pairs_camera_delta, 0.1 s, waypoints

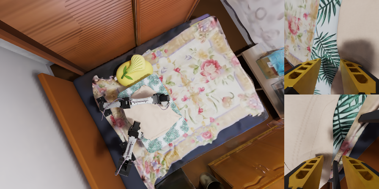R -72 343 1224, -1 7 100, -64 76 -6, 42. L 217 45 1238, 43 1 90, -62 73 28, 43. Camera 1542, 0 -7 -100

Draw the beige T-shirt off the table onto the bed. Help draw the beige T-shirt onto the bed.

R: position x=-1 y=+2 z=+6 rotation rx=-0.8 ry=-0.3 rz=-0.2 grip=-42 | L: position x=-10 y=+3 z=+18 rotation rx=-0.4 ry=-2.5 rz=+0.0 grip=-43
